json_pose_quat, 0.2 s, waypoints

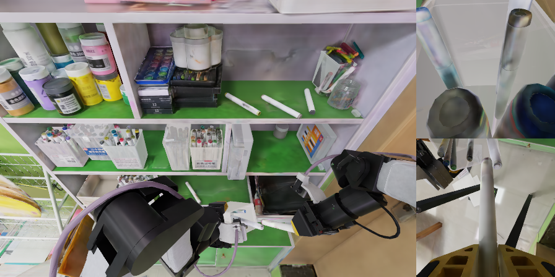R 252 -224 121, -1 43 -90, 24 -88 -42, 14. L 338 -60 -29, 61 -59 -53, -74 -18 -65, 76. Camera 61 3 605, 73 1 -68, 1 -100 0
{"right": {"position": [0.252, -0.224, 0.121], "rotation": [0.218, -0.969, -0.117, -0.022], "gripper": 0.014}, "left": {"position": [0.338, -0.060, -0.029], "rotation": [0.028, -0.595, 0.641, -0.483], "gripper": 0.076}}

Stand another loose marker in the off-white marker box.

{"right": {"position": [0.253, -0.217, 0.126], "rotation": [0.233, -0.964, -0.123, -0.035], "gripper": 0.000}, "left": {"rotation": [0.027, -0.595, 0.642, -0.484], "gripper": 0.034}}
